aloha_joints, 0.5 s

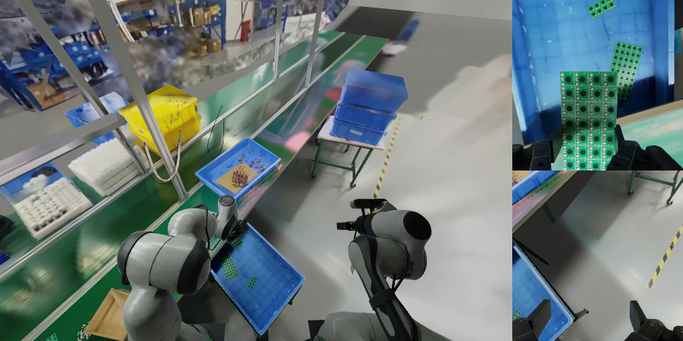R joints -5 -64 -7 -162 -2 125 -9, 347 -361 551, 46 0 -89, 0 -100 0, 88. L joints -24 11 7 -141 2 152 124, 463 160 236, 0 3 -100, -60 80 2, 59. Camera -50 46 1326, 68 -2 -73, -3 -100 1
[-0.423, 0.191, 0.121, -2.455, 0.038, 2.646, 2.159, 0.67, -0.086, -1.112, -0.125, -2.823, -0.038, 2.177, -0.154, 1.00]

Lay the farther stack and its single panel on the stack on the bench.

[-0.209, 0.244, 0.200, -2.398, -0.081, 2.645, 2.347, 0.53, -0.086, -1.112, -0.125, -2.823, -0.038, 2.177, -0.154, 1.00]
